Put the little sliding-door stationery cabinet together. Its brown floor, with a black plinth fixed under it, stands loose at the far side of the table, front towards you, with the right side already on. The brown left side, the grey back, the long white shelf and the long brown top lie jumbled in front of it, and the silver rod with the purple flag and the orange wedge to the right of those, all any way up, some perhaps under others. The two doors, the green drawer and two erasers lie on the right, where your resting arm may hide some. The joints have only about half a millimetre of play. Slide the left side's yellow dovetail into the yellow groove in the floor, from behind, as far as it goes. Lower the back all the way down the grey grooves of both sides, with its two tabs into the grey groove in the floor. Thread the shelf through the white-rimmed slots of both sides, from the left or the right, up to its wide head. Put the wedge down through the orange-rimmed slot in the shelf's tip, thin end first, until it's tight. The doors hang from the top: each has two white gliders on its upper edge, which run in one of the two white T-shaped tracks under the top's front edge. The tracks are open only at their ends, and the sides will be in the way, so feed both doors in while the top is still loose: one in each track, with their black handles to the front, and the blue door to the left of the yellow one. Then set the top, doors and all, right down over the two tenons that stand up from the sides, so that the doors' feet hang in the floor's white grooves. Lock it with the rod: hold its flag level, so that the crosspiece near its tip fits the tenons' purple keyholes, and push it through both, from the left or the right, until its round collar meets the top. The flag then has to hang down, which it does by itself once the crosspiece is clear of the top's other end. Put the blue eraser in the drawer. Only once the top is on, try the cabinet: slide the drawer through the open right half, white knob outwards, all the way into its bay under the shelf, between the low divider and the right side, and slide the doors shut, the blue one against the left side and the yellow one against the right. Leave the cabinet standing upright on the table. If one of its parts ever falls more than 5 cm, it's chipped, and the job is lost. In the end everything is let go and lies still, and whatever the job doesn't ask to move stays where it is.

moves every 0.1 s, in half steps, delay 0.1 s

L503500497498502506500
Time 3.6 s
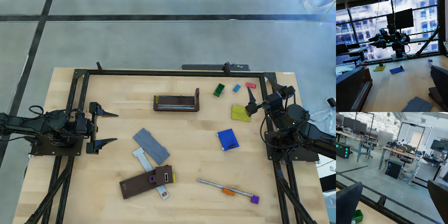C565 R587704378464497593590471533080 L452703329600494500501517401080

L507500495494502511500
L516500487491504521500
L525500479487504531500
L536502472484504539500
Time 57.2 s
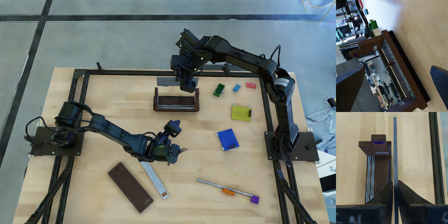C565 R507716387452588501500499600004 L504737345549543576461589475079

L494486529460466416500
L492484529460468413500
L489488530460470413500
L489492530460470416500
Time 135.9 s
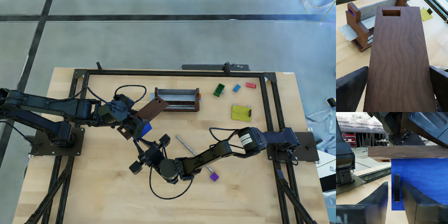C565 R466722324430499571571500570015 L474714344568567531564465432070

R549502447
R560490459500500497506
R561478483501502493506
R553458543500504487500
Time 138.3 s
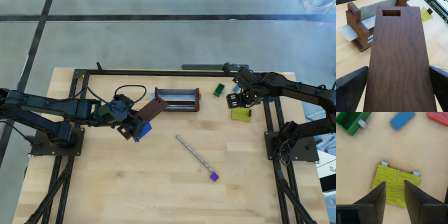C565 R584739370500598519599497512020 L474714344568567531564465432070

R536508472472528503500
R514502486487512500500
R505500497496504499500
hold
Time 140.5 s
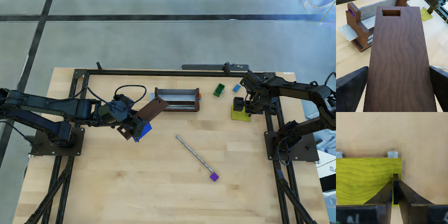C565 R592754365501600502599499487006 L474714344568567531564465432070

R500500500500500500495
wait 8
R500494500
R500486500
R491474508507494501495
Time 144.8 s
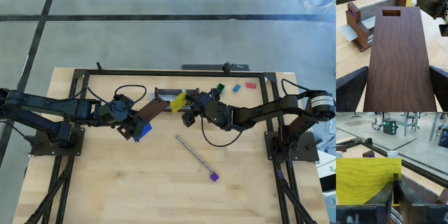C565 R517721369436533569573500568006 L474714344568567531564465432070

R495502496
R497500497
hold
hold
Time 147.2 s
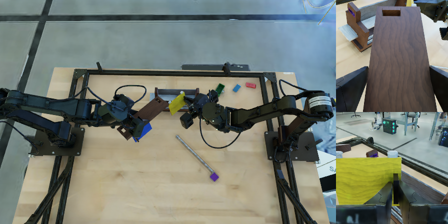C565 R515721367436534569573500568006 L474714344568567531564465432070

R489500488
R491500492
R492498494
R497500497
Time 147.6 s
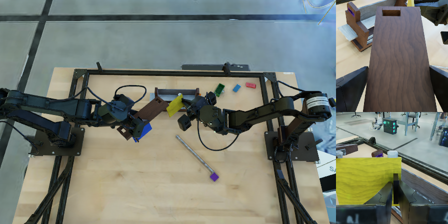C565 R513721365436534569573500568006 L474714344568567530564465432070

hold
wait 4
R495500496
R492500494
R486500486
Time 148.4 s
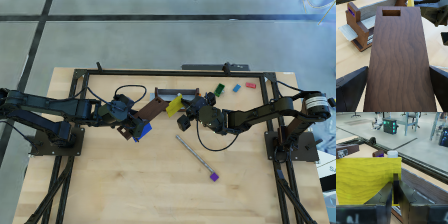C565 R512721364436534569573500568006 L474714344568567530564465432070

R480500481
R473500473
R470500473498500499495
R470498470
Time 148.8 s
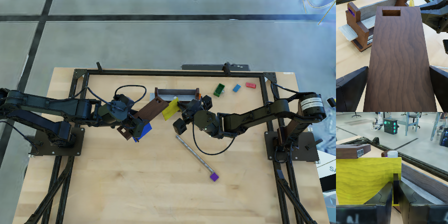C565 R508721360436534569573500568006 L474714344568567530564465432070

R469498472
R472498474
R473498476
R483500483
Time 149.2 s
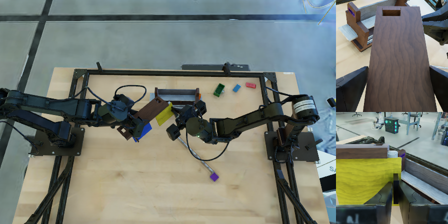C565 R502721355436534569573500568006 L474714344568567530564465432070

R487498487
R492498491
R495500496
hold
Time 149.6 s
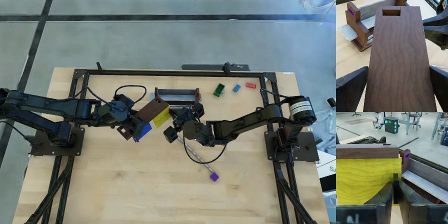C565 R500721353437534569574499568006 L473714344568567530564466431070

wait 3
R495500493
R488496490
R472496474
R461498465498500499495
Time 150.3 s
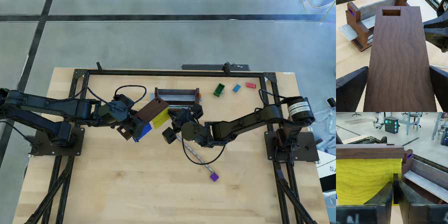C565 R498721351436534569573499568006 L473714344568567530564466431070

R455496458
R453496456
R455498458
R458498460
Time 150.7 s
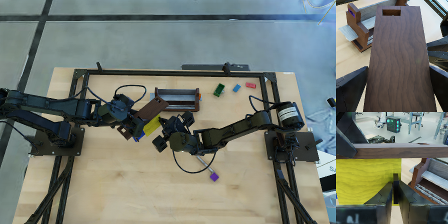C565 R489721343436535569573499568006 L474714344568566531564466432070

R472498472
R482500480
R494498492
hold
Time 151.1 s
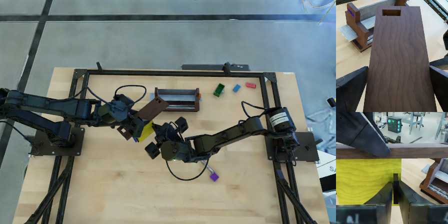C565 R483721337436535569573499568006 L474714344568567530564466431070

hold
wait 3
R500500500498498499514
R499500502498500499510
R500500500500500500507
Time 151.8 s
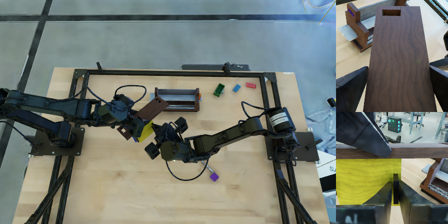C565 R483721337436535569573499568007 L474714344568567530564466431070

hold
hold
hold
hold
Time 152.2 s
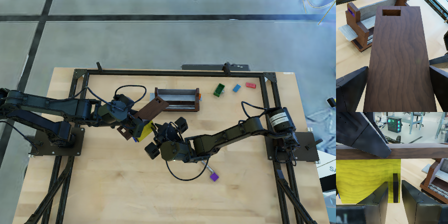C565 R483721337436535569573500568015 L474714344568567530564466431070

hold
R505498494
R509494489
R527498486497502503500
R541502487494504508500
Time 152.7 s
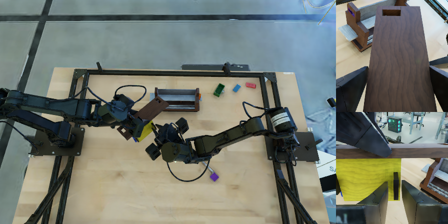C565 R485720336436535568573500568015 L474714344568567530564466431070

R562522510489506517524
R574538530484508523524
R589552550479512529515 L500486500
R599554556478512533500 L500470500
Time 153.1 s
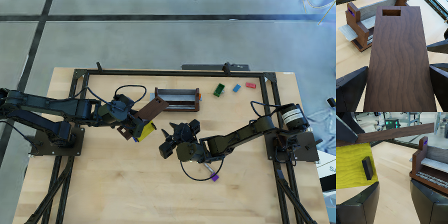C565 R498725339435533569575515564038 L473714344568567530564466431070

R605548552479510532500 L506446505502504501490
R603536548480510530500 L511430509504508501490
R577522532487508523500 L529442521509520505490
R553514520490504515500 L546462532513530506490
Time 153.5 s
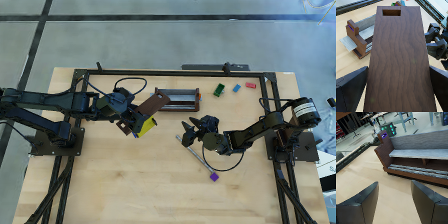C565 R518733349434529570574539554039 L476704346568567529562468429070

R524504509496500507500 L563486546519542508490
R507502504 L573500552524548509490
L578508556525550508490
L579508555525550508490
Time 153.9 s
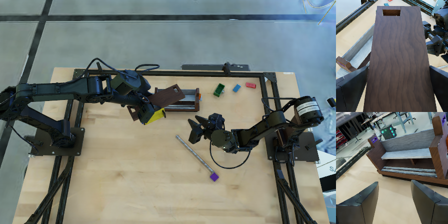C565 R523733351433527569573545552039 L488702355571568517540481410070

L575510554524550509490
L574514555522548508490
L558538543518538507490
L545558534513528503490
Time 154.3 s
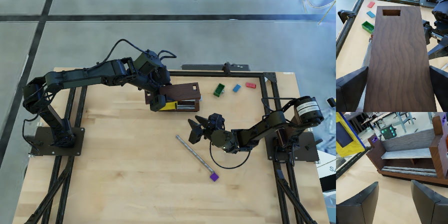C565 R523733351433527569573545552039 L502704365571570504512494401070

L524568527506514502490
L511564527502506501490
L503542531
L502520538
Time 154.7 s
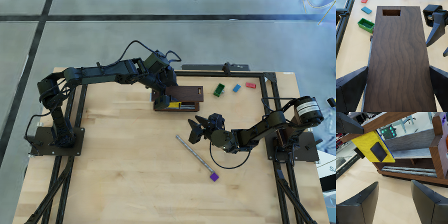C565 R523733351433527569573545552039 L507718373569572499499499400070

L500504531
L501500521
L501498508
L500498503
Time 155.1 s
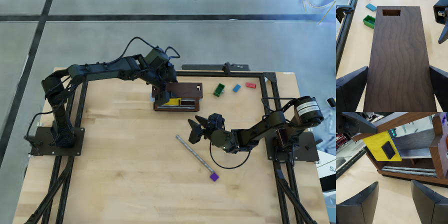C565 R523733351433527569573545552039 L507720378570572499499499400070

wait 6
L502502501
L501506498
L501510498503500500490
L501512498
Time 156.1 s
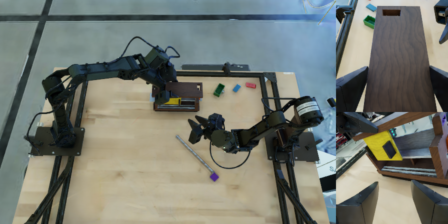C565 R523733351433527569573545552039 L507720378570572498499499400070

L501510498
L501510498
L498506499
hold
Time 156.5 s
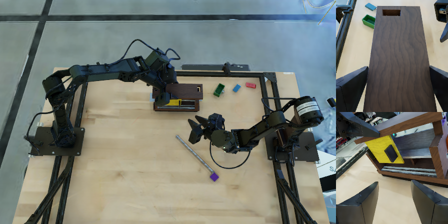C565 R523733351433527569573545552039 L507722378570572499498500400070

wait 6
L502502501
L500504500
L499510502
L500514500
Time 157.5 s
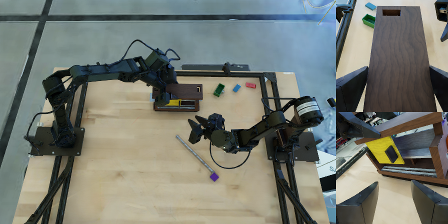C565 R523733351433527569573545552039 L507723378570572499498500400070

L500514500
L500514500
L500512500
L500510500
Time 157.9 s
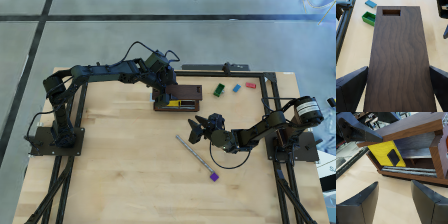C565 R523733351433527569573545552039 L507725378570571499499500400070

L501508498
L501506498
hold
hold
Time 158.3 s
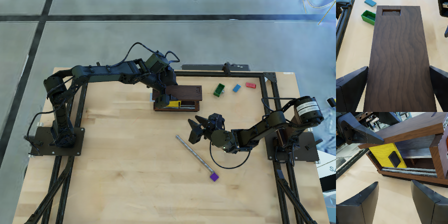C565 R523733351433527569573545552039 L507726378570572499499500400070

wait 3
L500502500
L500504500
L500508500
L500512500
L500516500
L500518500
L501516498
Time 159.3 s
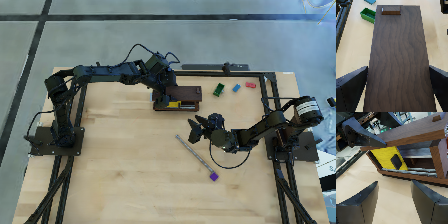C565 R523733351433527569573545552039 L507728378570572499499500400070

L501514498
L500508500
L500506500
L500506500
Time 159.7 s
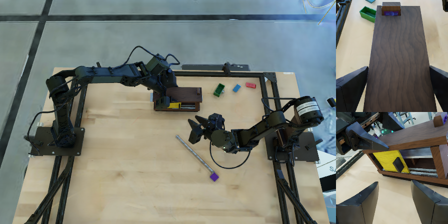C565 R523733351433527569573545552039 L508730378570571499499501400070

L498504499
L498506499
L500504500
L498504499
L498504499
L498504499
hold
L498504499
L498504499
L498504499
L498504499
L498504499
hold
L500504500
R496504492505496491500 L498504499
R494506482510492482505
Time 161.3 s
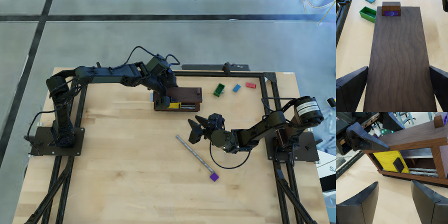C565 R522734351433528569573544552039 L508730378570571499499500400070

R486512463521480465505
R481516448529470452500 L498504499
R481516435538460441500 L498504499
R483518429542454436500 L498504499
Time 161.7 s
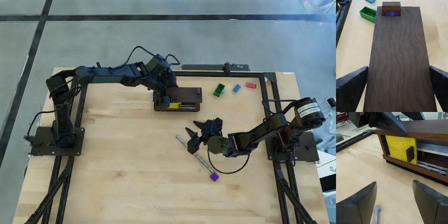C565 R520736343431535563571515569043 L508730378570571499499500400070

R491518426546450434500 L498504499
R496516427546450437500
R502514429547448440500
R506512430548448441500 L498504499
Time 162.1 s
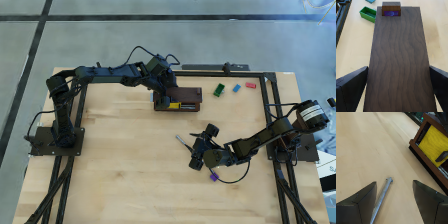C565 R519740328430549552538464585043 L508730378570571499499500400070

R513510431547446443500 L498504499
R517506431549444444500 L498504499
R524504437547442446500 L500504500
R528502440547442446500 L498504499
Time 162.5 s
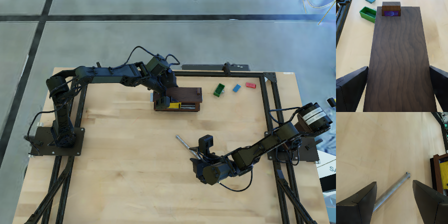C565 R522742315434561543485432572043 L508730378570571499499500400070

R534500443546440447500
R539496444548438448500 L498504499
R542494449546436450500 L498504499
R545494454546436450500
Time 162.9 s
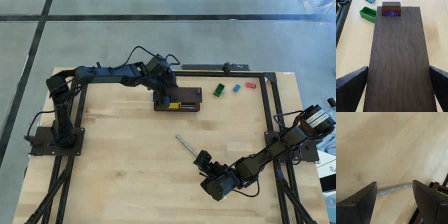C565 R528742305440570538441429538043 L508730378570571499499500400070

R548498457545436452500 L498504499
R550502458545436452500 L498504499
R555510462543434450500
R556514466543434450500 L498504499
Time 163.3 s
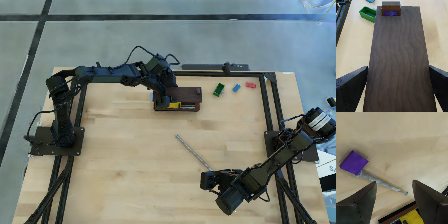C565 R538741295451579537413456477043 L508730378570571499499500400070

R553512473537440455500 L498504499
R548508480533444460500 L498504499
R534504484524460471500 L498504499
R523502491516474480500
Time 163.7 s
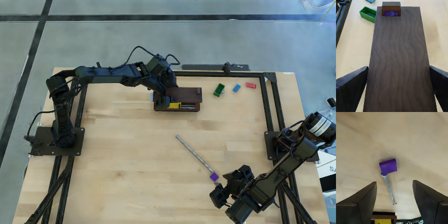C565 R548743290460583539423493437043 L508730378570571499499500400070

R509500495506490492500 L498504499
L498504499
L498504499
L498504499
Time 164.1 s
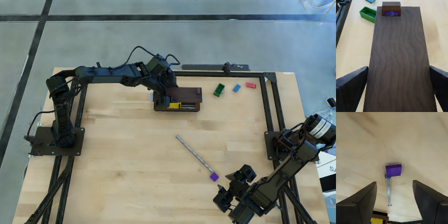C565 R550743289462584540428501430043 L508730378570571499499501400070

L498504499
L498504499
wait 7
R496510505
R492518509
R486534517500498500500
R481546523
R479546522
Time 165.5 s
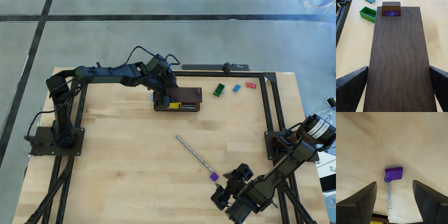C565 R548748292462584539428500430043 L508730378570571499499501400070

R482538519
R488524511
R495514506
R497506503
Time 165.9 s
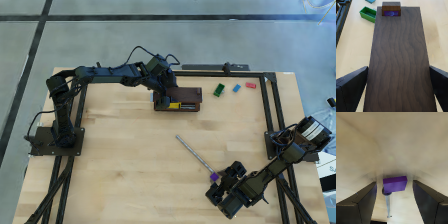C565 R545754295462584539428500430043 L508730378570571499499501400070

hold
R500500500500498500470
R501500498500498500470
R500500500500500500481
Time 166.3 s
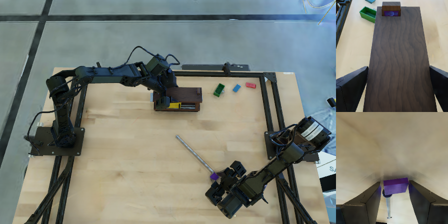C565 R545755295462584539429500430030 L508730378570571499499501400070

R500500500500500500487
R500500500500500500487
R500500500500500500487
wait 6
R500492500
R500484500
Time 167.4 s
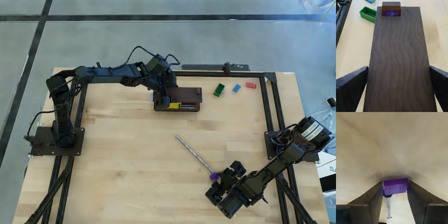C565 R545755295462584539429500430028 L508730378570571499499501400070

R497456497
R495432493
R494398492
R492376494
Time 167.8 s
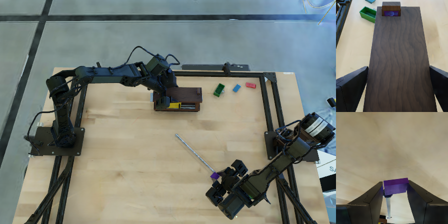C565 R544745294462584539429500430028 L508730378570571499499501400070

R497364500
R505362509499502502490
R505388532490520502490
R502416551483536504490
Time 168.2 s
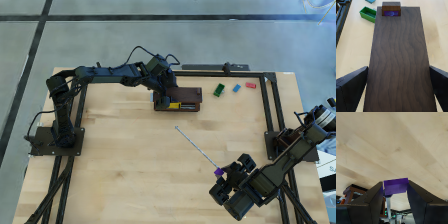C565 R543719295462584539428499431028 L508730378570571499499501400070

R493456569474560507490
R486480579470574509490
R486496589467584512490
R489498589469586513490
